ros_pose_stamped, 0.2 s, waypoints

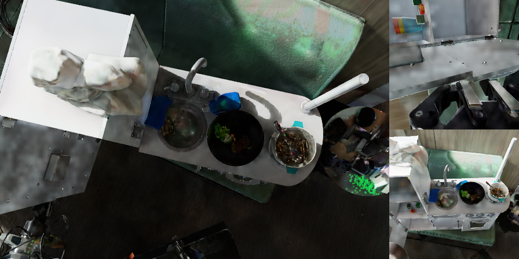R 547 298 -117, 81 -50 -30, -21 23 -95, 33. Camera 406 -201 1051, 16 -6 -99, -33 -95 0
pose: {position: {x: 0.5473, y: 0.2979, z: -0.1166}, orientation: {x: -0.362, y: 0.721, z: -0.503, w: 0.310}}
gripper: {position: 0.0333}

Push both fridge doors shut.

pose: {position: {x: 0.5178, y: 0.2517, z: -0.0998}, orientation: {x: -0.297, y: 0.743, z: -0.506, w: 0.321}}
gripper: {position: 0.0335}
